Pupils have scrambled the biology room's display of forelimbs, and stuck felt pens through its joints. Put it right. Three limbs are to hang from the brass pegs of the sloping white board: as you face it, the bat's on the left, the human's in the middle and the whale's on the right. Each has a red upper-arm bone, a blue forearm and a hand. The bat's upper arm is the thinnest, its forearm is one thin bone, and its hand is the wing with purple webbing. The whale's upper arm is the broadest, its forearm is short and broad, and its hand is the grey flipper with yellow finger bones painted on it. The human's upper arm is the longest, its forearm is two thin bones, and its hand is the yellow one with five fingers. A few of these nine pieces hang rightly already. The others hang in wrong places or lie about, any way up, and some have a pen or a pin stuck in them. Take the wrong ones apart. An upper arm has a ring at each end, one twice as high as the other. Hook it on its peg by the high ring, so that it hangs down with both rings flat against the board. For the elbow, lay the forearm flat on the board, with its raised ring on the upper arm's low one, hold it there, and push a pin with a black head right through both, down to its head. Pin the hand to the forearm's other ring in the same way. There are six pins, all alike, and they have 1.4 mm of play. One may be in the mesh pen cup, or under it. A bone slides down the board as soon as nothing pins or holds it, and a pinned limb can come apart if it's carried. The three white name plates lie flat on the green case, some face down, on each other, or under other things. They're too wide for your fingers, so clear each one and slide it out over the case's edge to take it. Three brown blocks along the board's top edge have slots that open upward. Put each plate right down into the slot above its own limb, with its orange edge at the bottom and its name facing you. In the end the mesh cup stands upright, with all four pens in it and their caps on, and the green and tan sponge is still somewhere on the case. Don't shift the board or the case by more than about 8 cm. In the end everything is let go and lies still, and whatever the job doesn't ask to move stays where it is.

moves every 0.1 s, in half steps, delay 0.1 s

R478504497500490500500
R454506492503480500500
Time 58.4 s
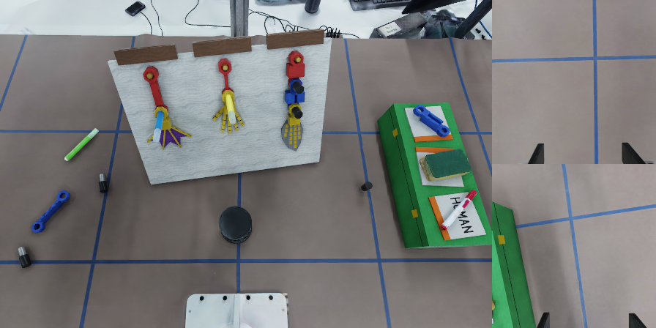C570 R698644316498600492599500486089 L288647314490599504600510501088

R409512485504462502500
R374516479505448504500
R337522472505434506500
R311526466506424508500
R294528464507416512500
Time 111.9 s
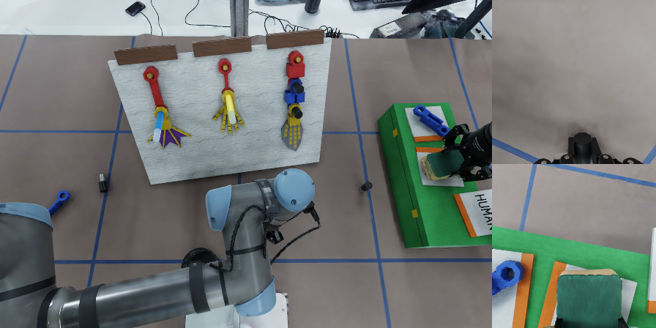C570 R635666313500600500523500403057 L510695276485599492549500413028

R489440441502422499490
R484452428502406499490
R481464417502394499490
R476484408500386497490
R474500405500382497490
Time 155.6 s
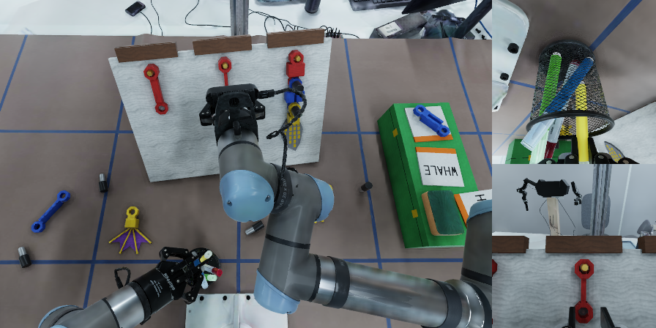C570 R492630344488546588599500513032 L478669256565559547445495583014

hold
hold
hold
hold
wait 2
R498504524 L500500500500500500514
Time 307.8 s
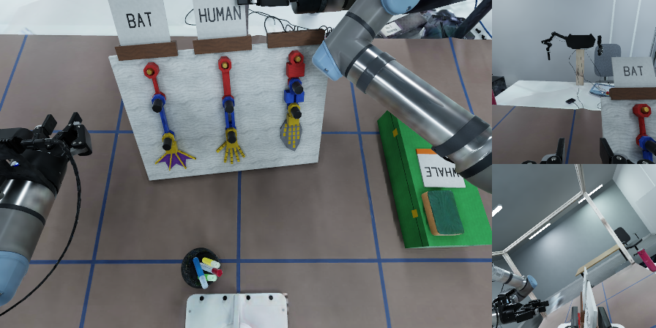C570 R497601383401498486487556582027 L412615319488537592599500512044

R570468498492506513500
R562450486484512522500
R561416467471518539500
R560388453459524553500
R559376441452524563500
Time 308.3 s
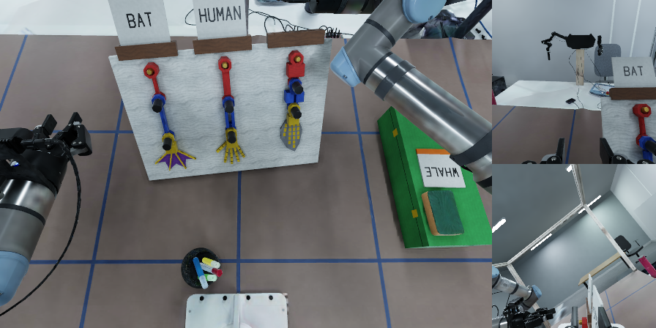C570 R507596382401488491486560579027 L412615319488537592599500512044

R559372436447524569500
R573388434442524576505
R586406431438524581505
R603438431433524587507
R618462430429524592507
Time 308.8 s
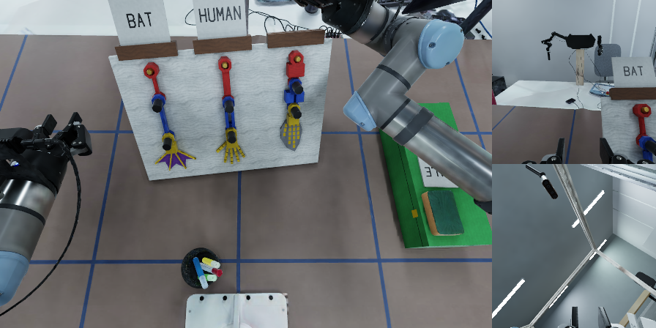C570 R516579373412454512471572563029 L412615319488537592599500512044

R630492431427524596500
R639514432427524599500
R645536434427524599500
R649552436425524600500
R651566438424524599505
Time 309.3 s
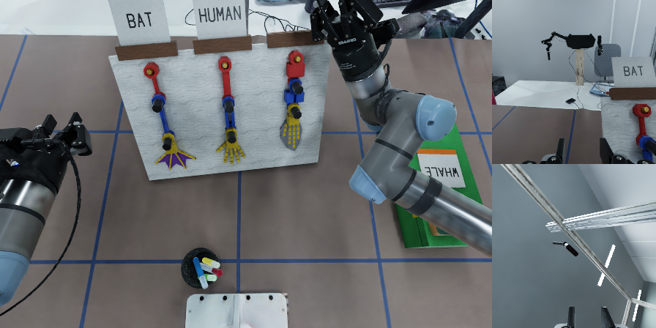C570 R535577363447428544441569541034 L412615319488537592599500512044

R652576439424526599505
R650586441424526599506
R649594442424526599506
R649600442423528597500
R646606441423528597500
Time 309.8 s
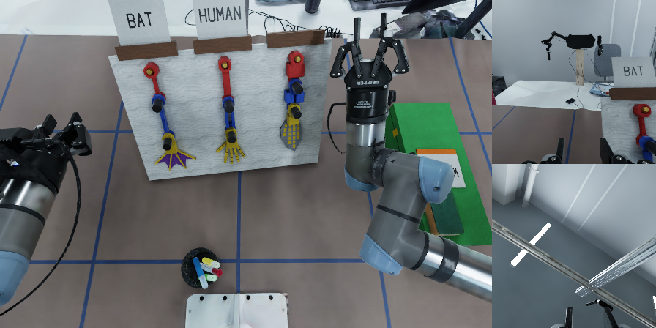C570 R558588354492436576415544528039 L412615319488537592599500512044

R646610441423530597500
R645614440423532597500
R646616439422534596506
R647618436422536596506
R649620432423540594507
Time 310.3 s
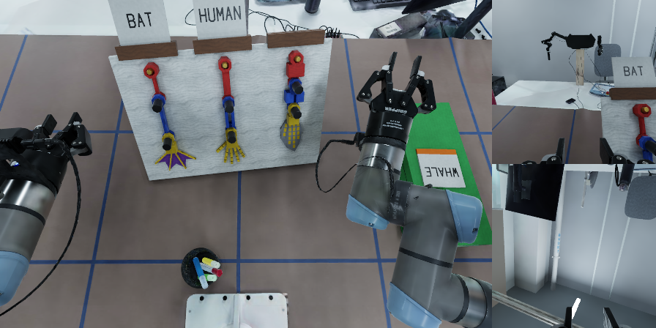C570 R581604345530477593406509532040 L412615319488537592599500512044

R651624428424544592507
R655626427425550590505
R658626425426556588500
R662626422428560584505
R660626421431566581500
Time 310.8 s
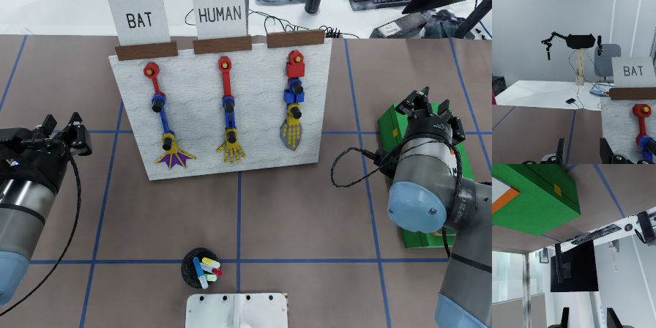C570 R606623335550532580419484556048 L412615319488537592599500512044

R661624418434570579500
R661624418437574577500
R659622419440580577500
R659622422442582576500
R646610429448582571505
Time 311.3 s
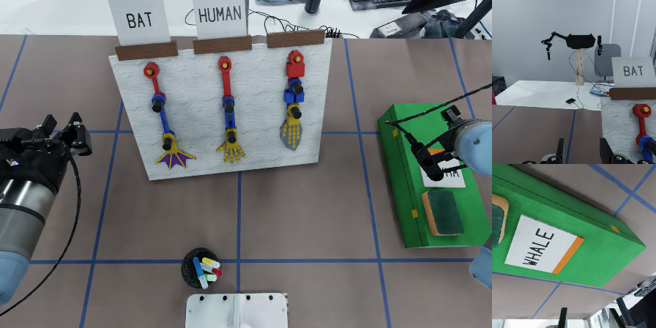C570 R631643324550576542454483587051 L412615319488537592599500512044

R634600435453578565505
R608580447463566555505
R586562458471554544505
R557540473480536530500
R535524484489522518500
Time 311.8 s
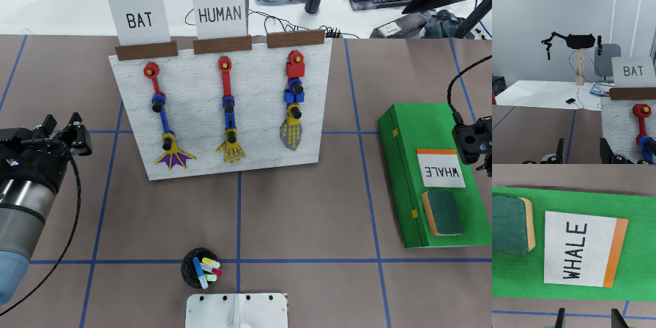C570 R650657314532595505493497600056 L412615319488537592599500512044

R520512493494512509500
R510506497498506504500
R507502500
R504500502
hold
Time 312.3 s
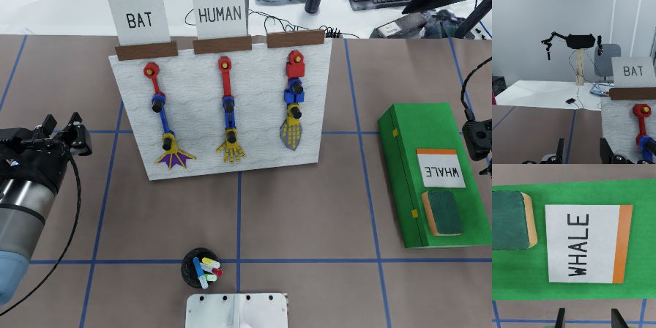C570 R653659313526597500500500600056 L412615319488537592599500512044

hold
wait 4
R497522500
R499544498
R498558497
R498564497
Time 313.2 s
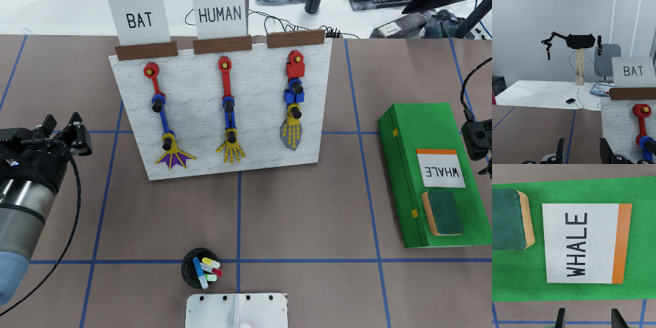C570 R653661313526597500501500600056 L412615319488537592599500512044

R499556496
R502546496
R502536496
R500528497
R496520495
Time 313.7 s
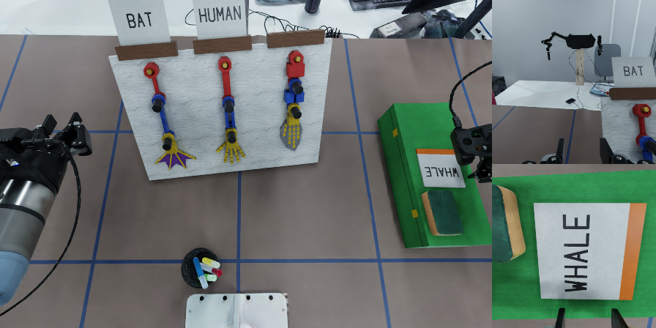C570 R653669313526597500501500600056 L412615319488537592599500512044

R492514496
R488508497
R483504498
R479502498
R476502498
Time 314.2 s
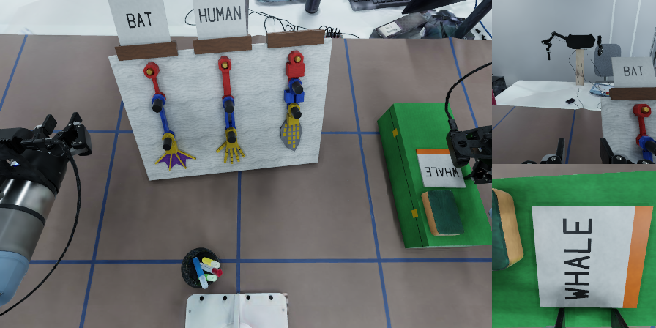C570 R652671313526597500501500600056 L412615319488537592599500512044

R472500499
R472500499
R470500500
R470500500
R470500500
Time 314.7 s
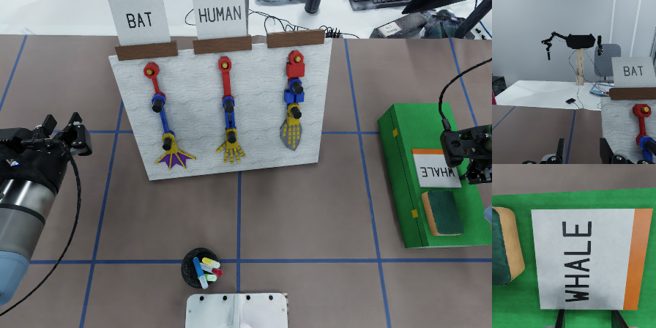C570 R648671313526596500501500600056 L412615319488537592599500512044

R472500499
R472500499
R472500499
R472500499
R472500499
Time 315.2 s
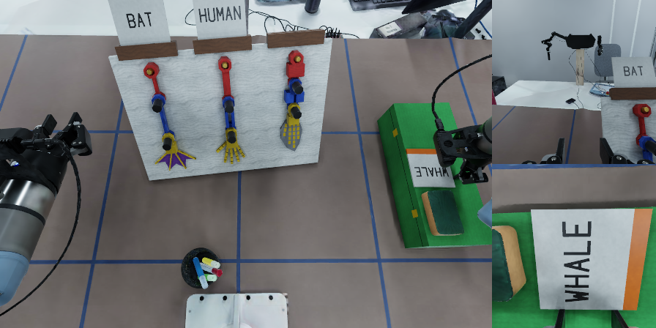C570 R644671313526596500501500600056 L412615319488537592599500512044

R472500499
R469500498
R469500498
R469500498
R472500499
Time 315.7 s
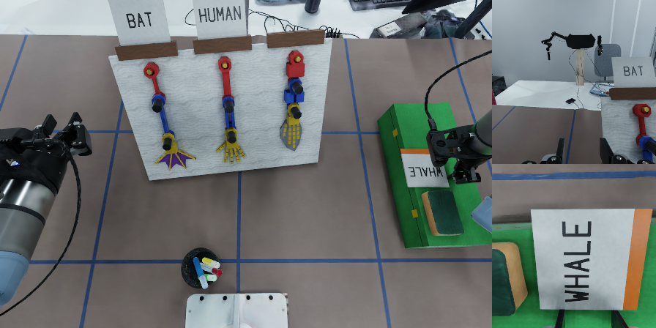C570 R640671313526596500501500600056 L412615319488537592599500512044

R472500499
R472500499
R472500499
R476500498
R483500498
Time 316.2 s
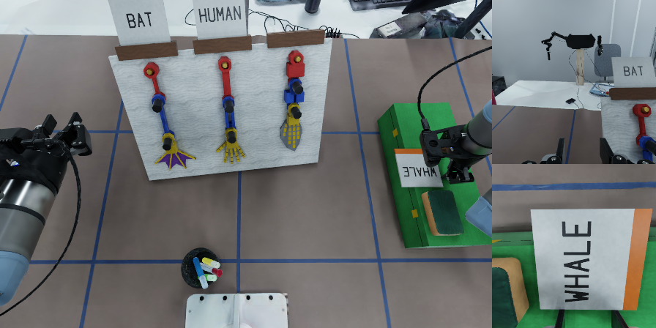C570 R636671313526596500501500600056 L412615319488537592599500512044

R489500498
R494500499
R496500498
hold
hold
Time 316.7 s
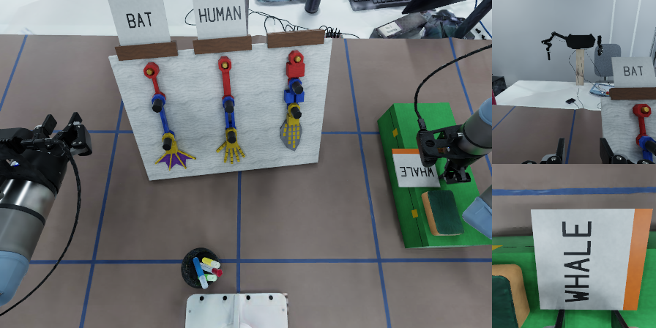C570 R634671313526596500501500600056 L412615319488537592599500512044

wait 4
R507484500
R513466500
R512444499
R509428498
R490418493494492495500
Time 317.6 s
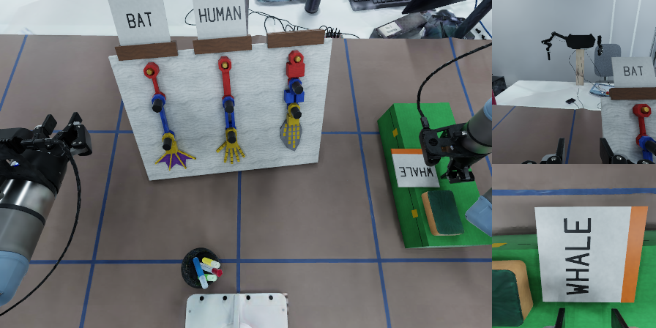C570 R635667313526596500500500600056 L412615319488537592599500512044

R470414487490486490500
R436404478478470481494
R407396469470458473494
R383386460459448465490
R367380452451442461490
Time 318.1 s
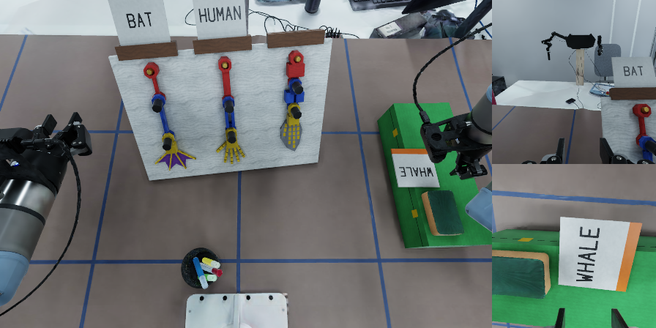C570 R629654310533594496490508599054 L412615319488537592599500512044

R367388452446442458491
R373398453441442454492
R385424459436444451492
R395446466431446447493
R408480474424448442494
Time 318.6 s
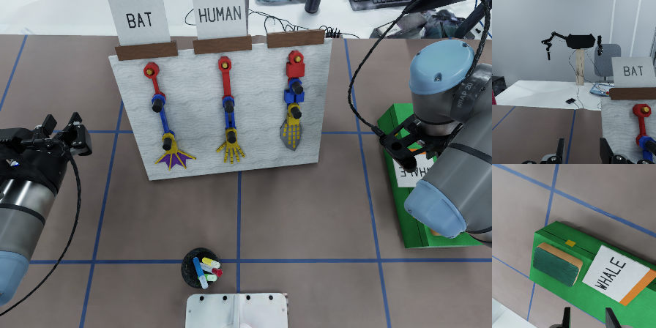C570 R610639304556581484468540586043 L412615319488537592599500512044

R418506481421450437495
R434540492415452433495
R444566499414452432500
R460602510414450432500
R470630517414450432500
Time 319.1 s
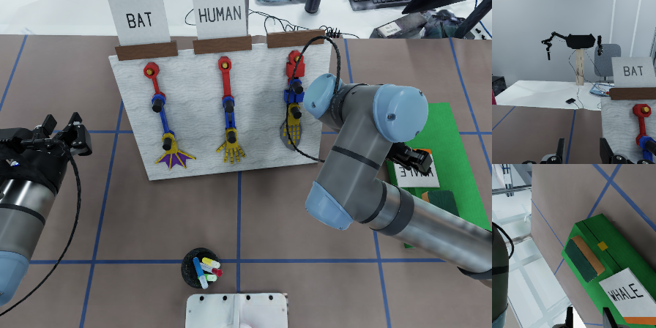C570 R598642302584549475469580552037 L412615319488537592599500512044

R484644522422452436500
R492650523430456442500
R498632521443466453500
R500610517453474460500
R501576512467484472500
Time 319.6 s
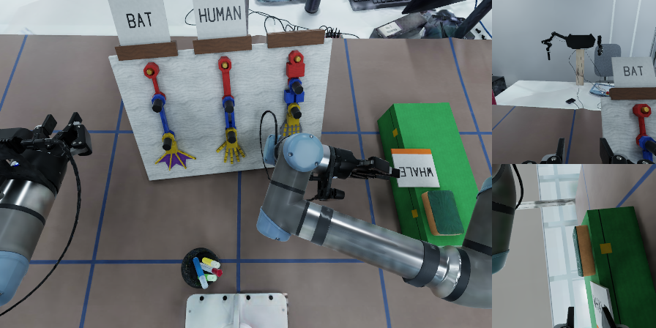C570 R596662305598511485491599511035 L412615319488537592599500512044

R500546507480490483500
R499526506488494491500
R500512503495498496500
R498506501
hold
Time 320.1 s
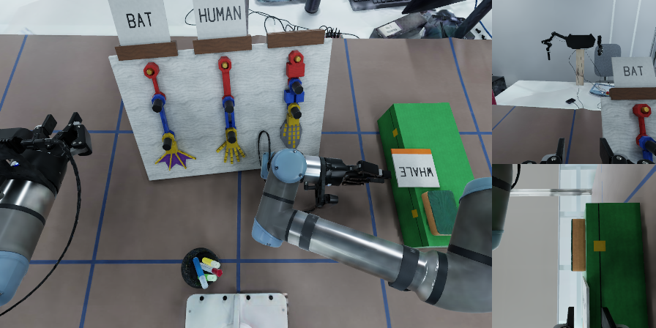C570 R596670306600500490500600500035 L412615319488537592599500512044

hold
hold
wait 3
R517500500
R535500497
R554498495
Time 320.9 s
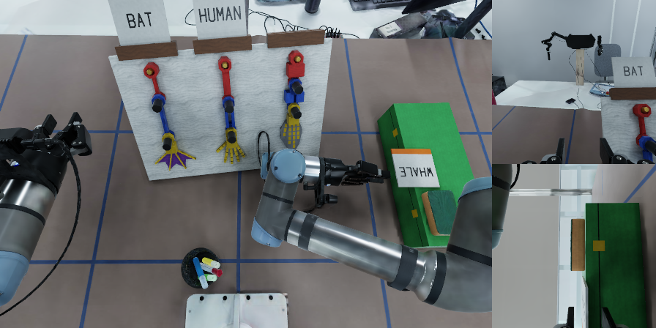C570 R596670306600500490500600500035 L412615319488537592599500512044

R569498496
R574496495
R575496497
R558496497499500498466
R540498497499500498466
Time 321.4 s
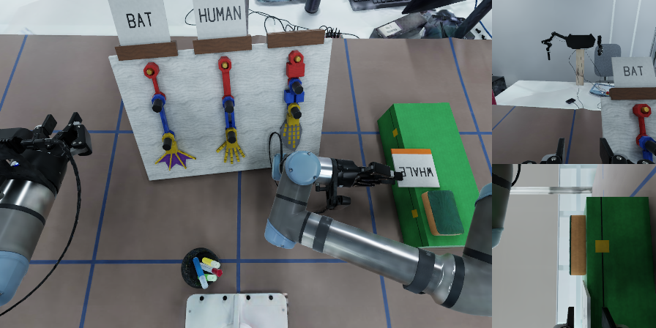C570 R605670305600501490499600500035 L412615319488537592599500512044

R524498499499500498466
R516498501
R510498503502500499478
R507498502502500499493
R504498502
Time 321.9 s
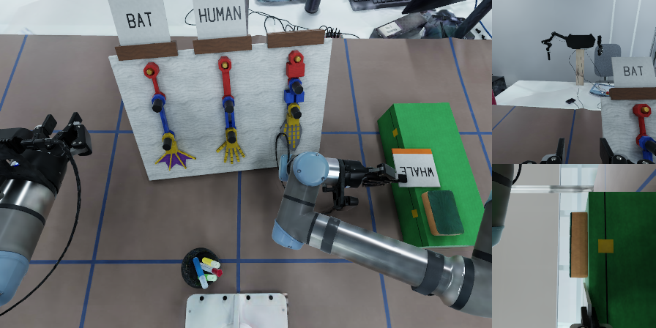C570 R609670305600500490500600499005 L412615319488537592599500512044

hold
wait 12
R500480500500496500496
R498460501501494502496
R494436512501478502496
R493420520502464503496
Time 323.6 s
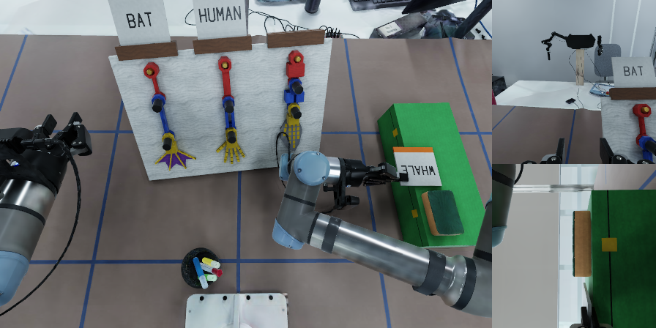C570 R609668305600500491500600500005 L412615319488537592599500512044

R486400535505440504496
R480384550508418504496
R472366563512400499496
R466352572512386496496
R460340577516378491496
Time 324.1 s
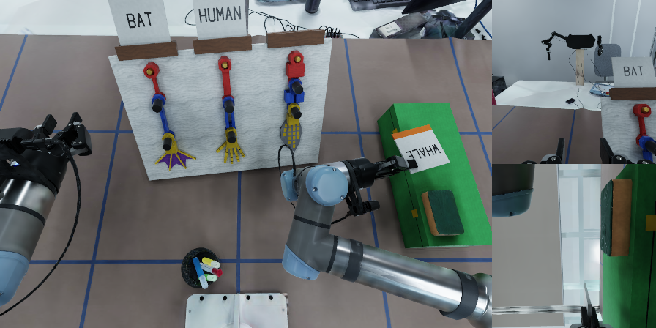C570 R606652311597501524498600503005 L412615319488537592599500512044

R454330582515376486496
R448324584517374482496
R444320586518374477496
R435322591520374473496
R428326594521374472496
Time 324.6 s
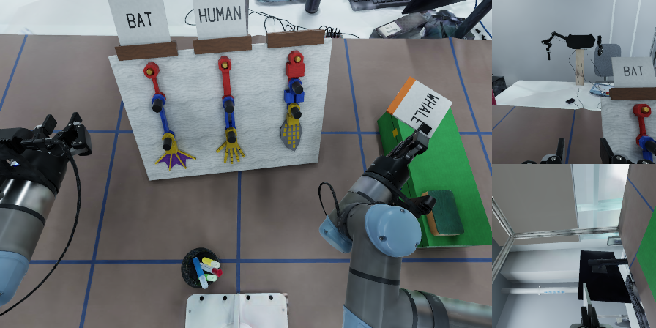C570 R600627324563490577502599511005 L412615319488537592599500512044

R415336603525376469496
R407344609528378467496
R394360619532380466496
R385374623537382465496
R377394629540382463496
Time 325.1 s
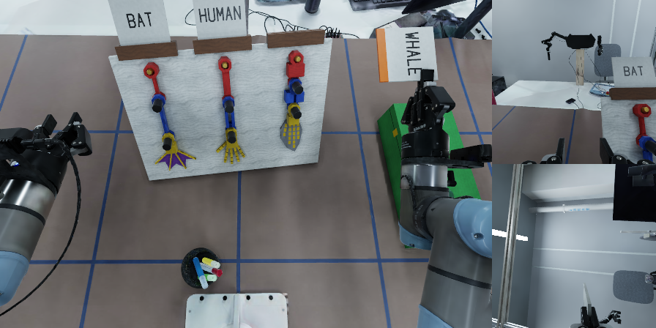C570 R587603342501472596506596528005 L412615319488537592599500512044

R372416633543384461496
R369438635548386457496
R364456636550388453496
R366470635552392446496
R369480632554396442496
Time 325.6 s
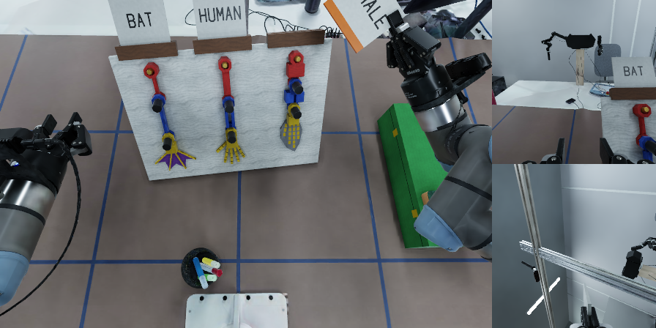C570 R566590363442458569499586552005 L412615319488537592599500512044

R377488629554400435496
R380492627555406429496
R389496620552414426496
R399500612551422425496
R418508594543436433496
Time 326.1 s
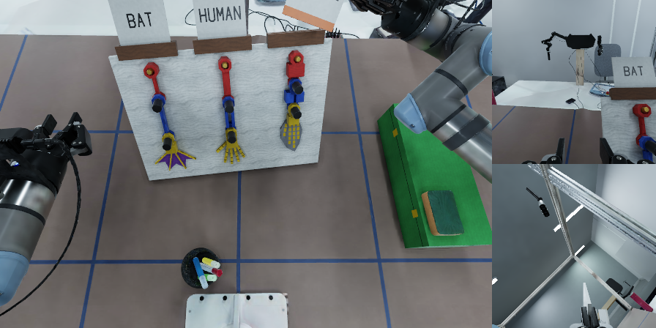C570 R546589382406472518493570571005 L412615319488537592599500512044

R433516575536448441496
R456528548526466458496
R473536527519478471496
R485530514510488483496
R495520506506494491496
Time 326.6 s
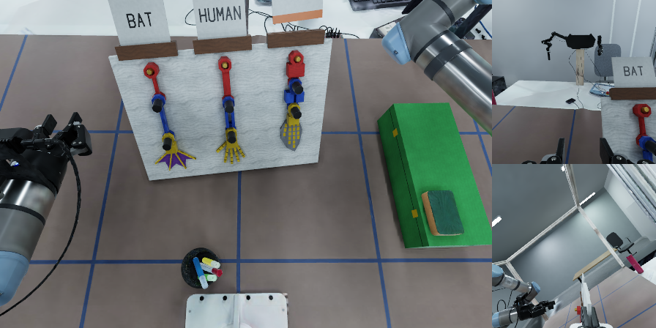C570 R536592392400498490491559580005 L412615319488537592599500512044

R498510504504496495496
R501504502
hold
hold
hold
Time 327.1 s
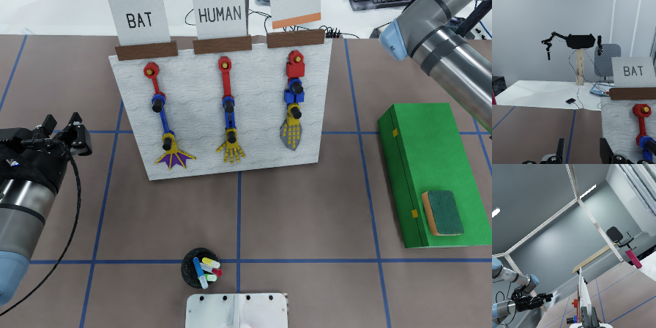C570 R535595392401501488491557581005 L412615319488537592599500512044

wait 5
R500502500501498502496
R502504499
R502504499
hold
R501506494
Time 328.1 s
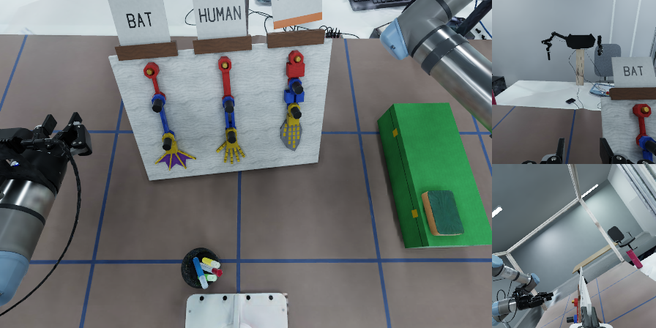C570 R536594392401501487490557582005 L412615319488537592599500512044

R500510493
R500514490
R500518487
R499520486
R498520487500500503496
R500520487499504506496
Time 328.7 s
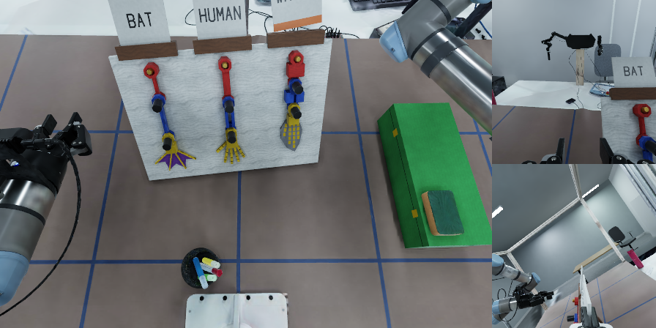C570 R536596391401501487490556582005 L412615319488537592599500512044

R505522486498506511496
R511526484498510514496
R515528484498512517496
R516532481498510514496
R512534479497506510496
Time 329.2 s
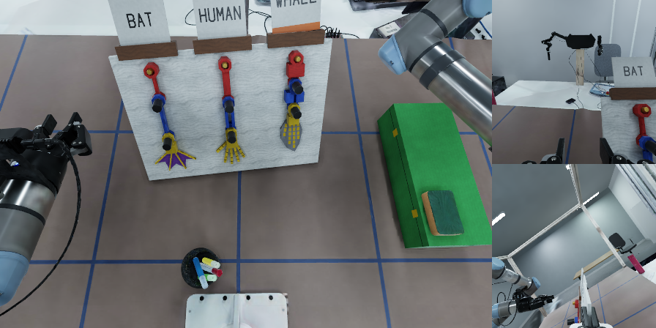C570 R537598390401495490489556582005 L412615319488537592599500512044

R510528483499504506496
R505520486
R503514490
R501510494
R500508497
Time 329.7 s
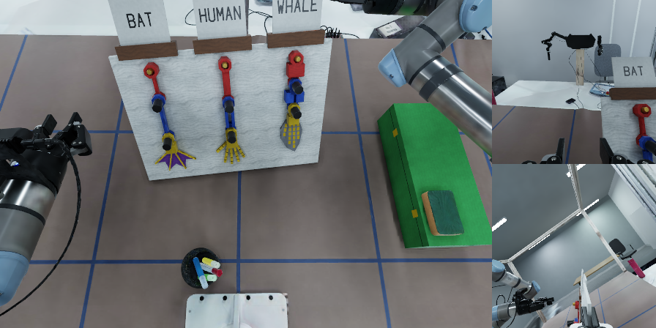C570 R538601388401492492489556582005 L412615319488537592599500512044

R500506497
R500506497
R500504497
hold
hold
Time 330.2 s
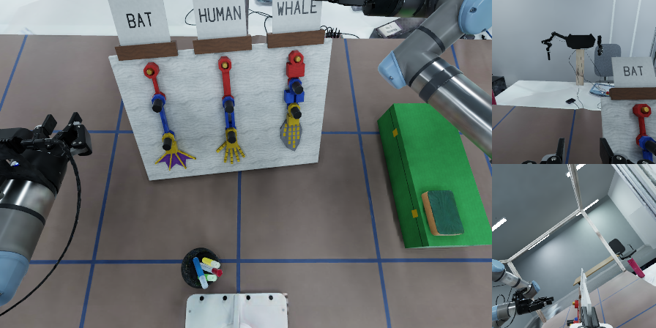C570 R538602387401492493489556582005 L412615319488537592599500512044

hold
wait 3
R500500500
R500500500500500500522
R500500500500500500522
R500500500500500500522
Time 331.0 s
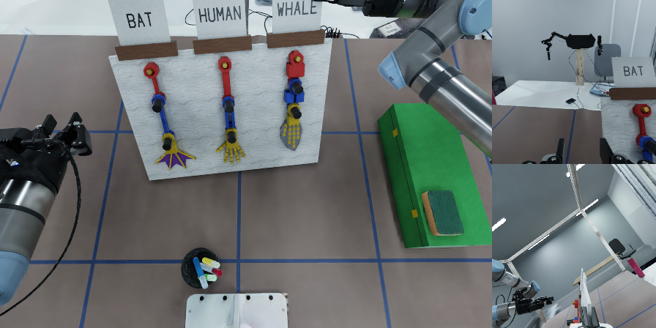C570 R538602387401492493489556582005 L412615319488537592599500512044

R500500500500500500522
R500500500500500500512
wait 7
R522502503
R545504504
R567506500
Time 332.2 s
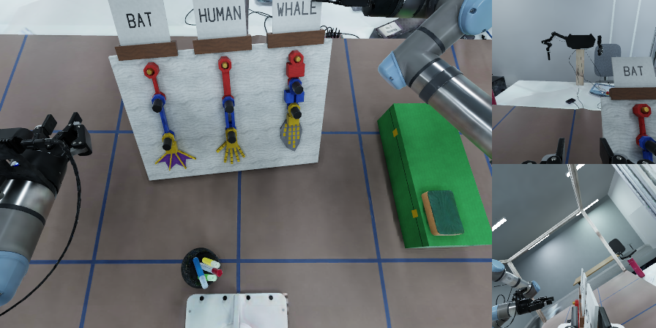C570 R538602387401492492489556582027 L412615319488537592599500512044

R585508497
R587510470501500502500
R585510444504500505500
R593512404505500506500
R599514374506500508500
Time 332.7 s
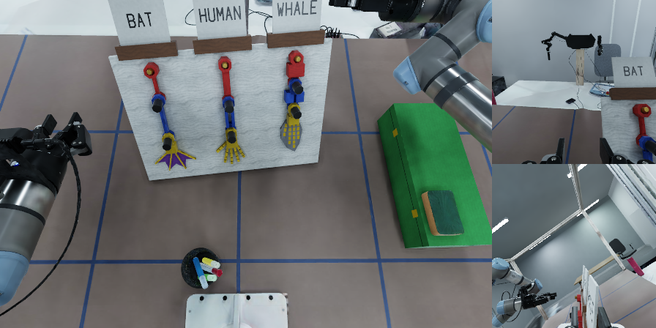C570 R549604384401491492488556582027 L412615319488537592599500512044

R599518344506502508500
R594522321506502508500
R573526304504502505500
R555530292
R529532287499502498500
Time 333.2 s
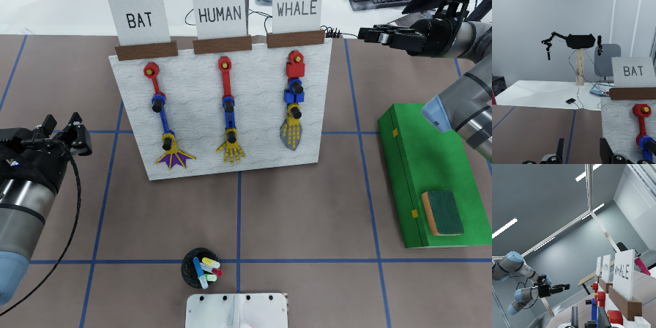C570 R563607361401487492487553584027 L412615319488537592599500512044

R506534284496502495500
R489534297495500494500
R475532309494500492500
R473528343494498492500
R473522373495498494500
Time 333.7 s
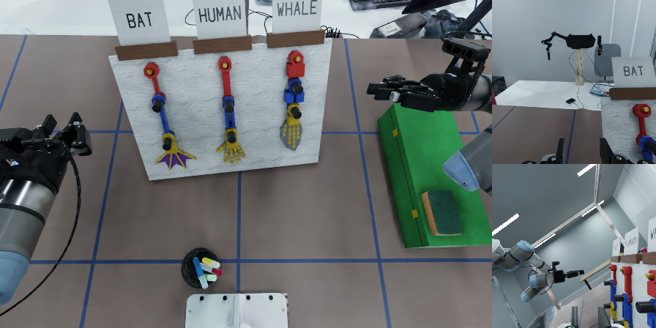C570 R564612330401489493488554583027 L412615319488537592599500512044

R481514414496498495500
R488508447
R494504472
R498502487
R498502494
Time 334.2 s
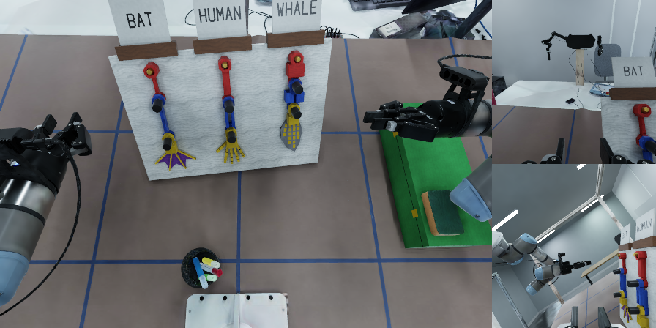C570 R562614317401492492489556582027 L412615319488537592599500512044

hold
hold
hold
hold
hold
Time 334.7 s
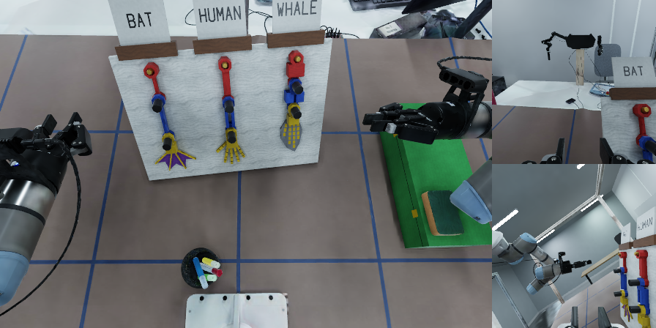C570 R561614316401492492489556582027 L412615319488537592599500512044

hold
hold
hold
hold
hold
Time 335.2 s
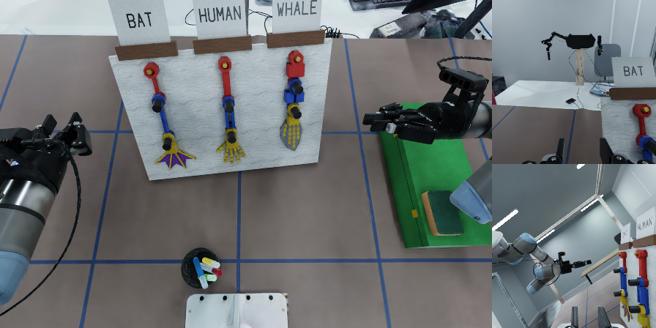C570 R561615316401492492489556582027 L412615319488537592599500512044

hold
hold
hold
hold
hold
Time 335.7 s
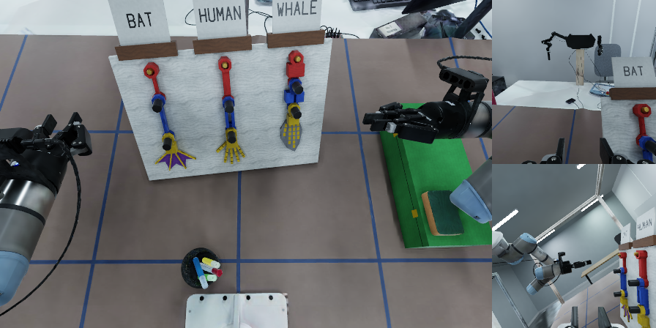C570 R561614317401492492489556582027 L412615319488537592599500512044

done
